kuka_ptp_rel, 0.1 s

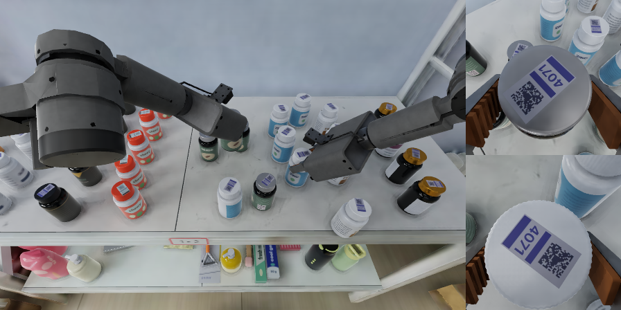R joints 27 50 -93 95 61 3, 504 -151 71, 37 44 -82, 77 -63 0, 50. L joints -39 80 -88 -81 60 -47, 537 8 156, 55 -46 -70, -63 -77 1, 49. Base. Head 0 49. Camera 185 1 453, 66 0 -75, 1 -100 0

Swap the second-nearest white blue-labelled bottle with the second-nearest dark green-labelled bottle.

R: PTP_REL {A1 0.58, A2 0.10, A3 0.11, A4 0.49, A5 0.35, A6 -0.02}
R: GRIP(36.4)
L: GRIP(37.4)
